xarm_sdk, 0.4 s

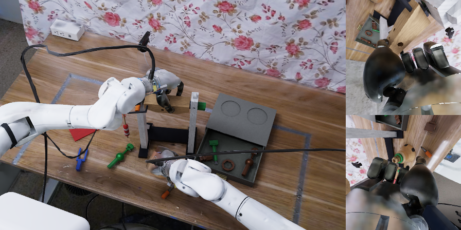R 412 -71 132, 18 -14 -97, -50 -87 3, 39, tips -1 -147 240, 0 -197 241, 9 -149 145, 31 -152 138, 49 -153 126. L 580 -42 299, 3 -20 -98, 100 7 1, 41, tips -35 147 228, -35 200 226, -17 159 128, 3 162 122, 21 171 111. Camera -113 -283 1311, 53 19 -83, 33 -94 0
right.set_servo_cartesian([411.6, -70.5, 131.5, 178.2, -13.2, -29.6])
right.set_gripper_position(347)
right.move_thumb(-0.6, -147.0, 240.1)
right.move_index(0.1, -196.5, 241.3)
right.move_middle(9.2, -149.2, 144.9)
right.move_ring(30.7, -151.9, 138.2)
right.move_little(49.4, -153.1, 126.3)
left.set_servo_cartesian([579.9, -42.2, 298.5, 179.2, 11.5, 93.9])
left.set_gripper_position(365)
left.move_thumb(-35.2, 146.6, 227.5)
left.move_index(-34.9, 199.6, 225.5)
left.move_middle(-17.0, 158.7, 128.0)
left.move_ring(3.2, 162.1, 122.1)
left.move_little(20.7, 170.7, 110.8)

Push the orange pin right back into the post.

right.set_servo_cartesian([382.1, -73.4, 55.9, 179.6, -11.1, -20.8])
right.set_gripper_position(367)
right.move_thumb(-0.4, -147.6, 239.9)
right.move_index(0.2, -196.4, 241.2)
right.move_middle(9.1, -149.3, 144.8)
left.set_servo_cartesian([580.0, -42.2, 298.6, 179.2, 11.4, 93.9])
left.set_gripper_position(240)
left.move_thumb(-35.3, 146.3, 227.6)
left.move_index(-34.8, 199.4, 225.5)
left.move_little(20.6, 170.8, 110.7)
